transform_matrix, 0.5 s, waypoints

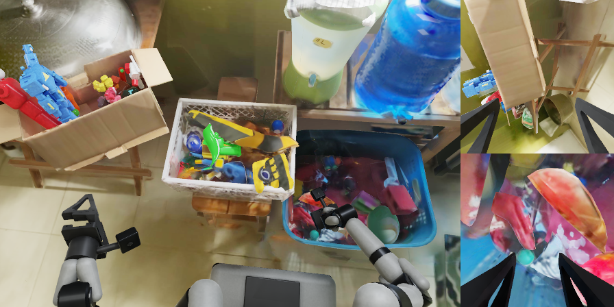R 401 -177 95, 21 15 -97, 47 -88 -4, 51. L 226 439 685, 85 25 -47, -49 2 -87, 89. Camera 79 67 1388, 40 9 -91, 9 -99 -6
right matrix: 0.858 0.470 0.207 0.401 0.446 -0.882 0.151 -0.177 0.254 -0.037 -0.967 0.095; gripper: 0.051
left matrix: 0.213 -0.487 0.847 0.226 -0.967 0.018 0.253 0.439 -0.139 -0.873 -0.468 0.685; gripper: 0.089

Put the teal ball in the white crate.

right matrix: 0.940 0.300 0.160 0.385 0.287 -0.953 0.100 -0.177 0.182 -0.048 -0.982 0.080; gripper: 0.052
left matrix: 0.211 -0.487 0.847 0.226 -0.967 0.021 0.253 0.438 -0.141 -0.873 -0.467 0.685
